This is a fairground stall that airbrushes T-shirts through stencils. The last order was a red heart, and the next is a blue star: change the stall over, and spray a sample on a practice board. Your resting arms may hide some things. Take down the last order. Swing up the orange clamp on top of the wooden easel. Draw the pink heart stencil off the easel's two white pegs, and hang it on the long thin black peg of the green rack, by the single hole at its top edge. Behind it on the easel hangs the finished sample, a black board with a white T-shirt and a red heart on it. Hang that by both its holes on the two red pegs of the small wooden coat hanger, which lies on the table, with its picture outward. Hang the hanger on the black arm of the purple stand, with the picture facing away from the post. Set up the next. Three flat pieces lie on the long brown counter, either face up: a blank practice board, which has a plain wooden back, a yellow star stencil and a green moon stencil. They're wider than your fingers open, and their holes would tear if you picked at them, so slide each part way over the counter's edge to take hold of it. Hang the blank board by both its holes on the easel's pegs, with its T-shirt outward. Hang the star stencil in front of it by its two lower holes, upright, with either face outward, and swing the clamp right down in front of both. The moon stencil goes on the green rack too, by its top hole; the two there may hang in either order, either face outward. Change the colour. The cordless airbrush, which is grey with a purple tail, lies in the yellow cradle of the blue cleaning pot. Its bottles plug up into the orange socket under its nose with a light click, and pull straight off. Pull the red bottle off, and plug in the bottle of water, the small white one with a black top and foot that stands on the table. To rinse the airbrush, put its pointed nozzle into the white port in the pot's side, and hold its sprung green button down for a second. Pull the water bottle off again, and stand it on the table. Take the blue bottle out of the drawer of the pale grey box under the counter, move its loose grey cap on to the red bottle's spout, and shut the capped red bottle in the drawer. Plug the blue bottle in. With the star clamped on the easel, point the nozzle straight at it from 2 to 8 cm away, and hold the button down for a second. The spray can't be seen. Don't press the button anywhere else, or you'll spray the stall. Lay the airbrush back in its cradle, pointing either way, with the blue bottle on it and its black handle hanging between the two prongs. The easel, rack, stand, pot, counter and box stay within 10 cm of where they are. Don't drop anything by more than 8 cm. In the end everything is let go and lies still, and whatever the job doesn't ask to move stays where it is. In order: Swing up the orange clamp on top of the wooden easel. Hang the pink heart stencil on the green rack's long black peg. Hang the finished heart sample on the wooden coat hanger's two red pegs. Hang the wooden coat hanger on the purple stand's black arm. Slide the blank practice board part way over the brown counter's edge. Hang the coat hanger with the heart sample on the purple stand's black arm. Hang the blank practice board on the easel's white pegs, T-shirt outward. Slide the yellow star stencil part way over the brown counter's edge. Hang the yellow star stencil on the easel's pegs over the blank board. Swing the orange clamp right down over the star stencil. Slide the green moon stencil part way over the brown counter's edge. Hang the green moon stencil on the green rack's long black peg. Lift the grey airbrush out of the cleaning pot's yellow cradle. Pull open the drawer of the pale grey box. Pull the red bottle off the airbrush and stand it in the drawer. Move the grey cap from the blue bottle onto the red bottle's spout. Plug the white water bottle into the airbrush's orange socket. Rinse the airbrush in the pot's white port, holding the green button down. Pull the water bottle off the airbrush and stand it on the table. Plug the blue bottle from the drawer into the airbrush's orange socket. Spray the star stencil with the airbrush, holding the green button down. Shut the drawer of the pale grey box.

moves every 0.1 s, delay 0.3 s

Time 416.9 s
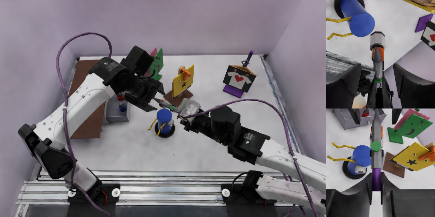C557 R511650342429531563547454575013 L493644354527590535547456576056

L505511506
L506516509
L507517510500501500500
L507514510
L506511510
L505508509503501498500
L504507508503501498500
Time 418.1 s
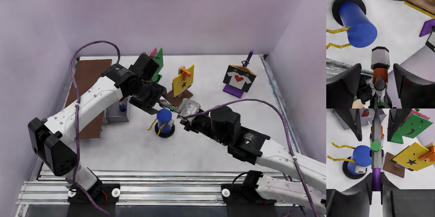C557 R511650342429531563547454575013 L496655357527590533547458577056

L500497504
L500496503
L499497503
L499497503
L499497502
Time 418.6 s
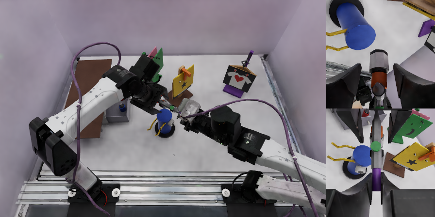C557 R511650342429531563547454575013 L497656358527590534547456577056

L499497502
L498497502
L499498501501500500460
L499497501501500500460
L501500502501501499460
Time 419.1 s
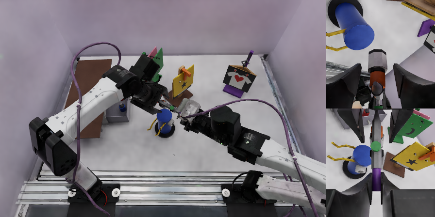C557 R511651342429531563547454576013 L497655358528590535547456576056

L502502503501501499470
L503505503500501498470
L504506504500501498470
R500498500 L504508504
R499497500 L503509505
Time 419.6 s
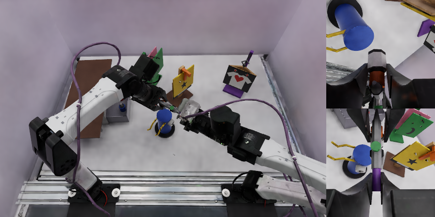C557 R511651342429532563547454576013 L497656359528589535548455576031

R499496500 L502509506
R498495500 L500509507
R498494500 L494505506499500500490
R498495500 L488502505
R499496500 L484499508
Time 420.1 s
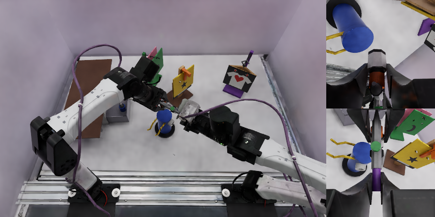C557 R512652342430533563547454576013 L498657359530589535548454575031

L481498511
R503502500 L479498513
R503503500 L482498509
R503503500 L487497505
R503503500 L491497503
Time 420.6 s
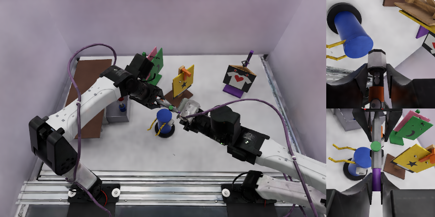C557 R510650342428530562547455576013 L493658363530589536547454576031

R503503500 L494497502499502500490
R503503500 L495497501
R502502500 L496497502
L495497502
L495498503499500499490
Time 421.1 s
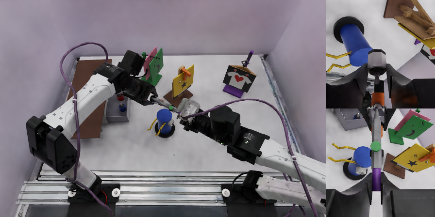C557 R511650342428531563547454576013 L487658367527589537547454576031

L497498501
L500498499
L502497498
L503497498
L503498498
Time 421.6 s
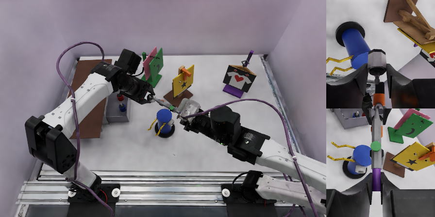C557 R511651342429531563547454576013 L484658369527589537547454576031

L503498498
L502498498
L501498499
L501498500
L501498501
hold
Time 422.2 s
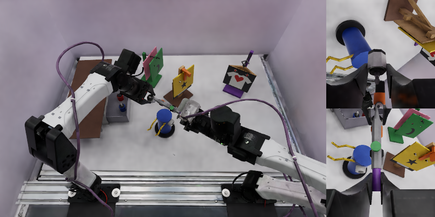C557 R511651342429531563547454576013 L485658368528589536547455576031

hold
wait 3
R510498504494507506490
R520496507489514513490
R521495516485520519490 L489514491499508509490
R518496524483524523490 L479528481498515517490
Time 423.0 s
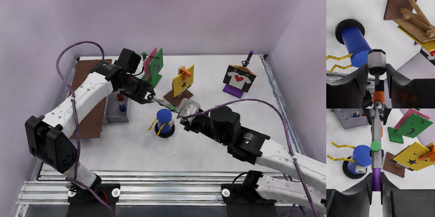C557 R511651342429531563547455576013 L485658368528589536547455576031

R508504532480525526490 L470540465495528524490
R498507537478525529490 L463550452493536528490
R493508534483520524490 L459549442490543528490
R492504529488516519490 L458543438490547526490
R494493519496510514490 L459534436489550522490
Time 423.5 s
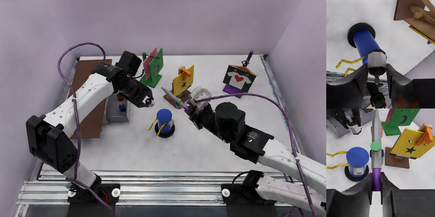C557 R516650347437529572569479569013 L482664363523592530562462568031

R496486514500506511490 L459529435487551518490
R498485511502505508490 L461526434485551515490
R499487510502504506490 L463525434483550512490
R499489509502503505490 L469526445485542509490
R499490508501503504490 L474526456487535506490
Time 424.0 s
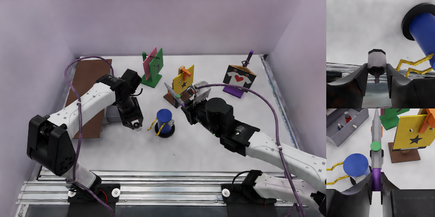C557 R514655353444531577580499560013 L469680343508599508595490529031

R500492507501502503490 L483526472492523503490
R500495505 L490526483495514501490
R500499502 L496526490498508500490
L498527493499505499490
R500503499 L498528492498503500490
